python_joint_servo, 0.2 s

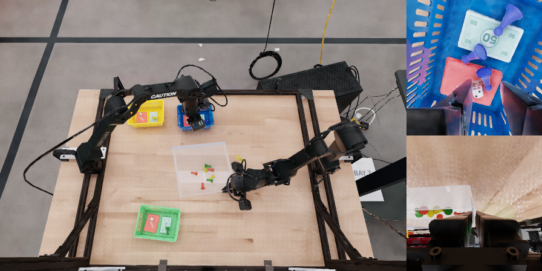R joints 16 102 31 31 5 8, -96 -74 32, -12 77 -63, -99 -13 2, 2. L joints 29 135 110 -65 0 5, 214 63 37, 0 1 -100, -92 -39 0, 22. Camera -315 5 1036, 41 1 -91, 1 -100 -1
right.servo_j([0.288, 1.779, 0.548, 0.540, 0.093, 0.135])
right.gripper.move(0.002)
left.servo_j([0.501, 2.349, 1.911, -1.137, -0.006, 0.093])
left.gripper.move(0.022)

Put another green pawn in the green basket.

right.gripper.move(0.000)
left.servo_j([0.501, 2.341, 1.945, -1.180, -0.006, 0.092])
left.gripper.move(0.021)
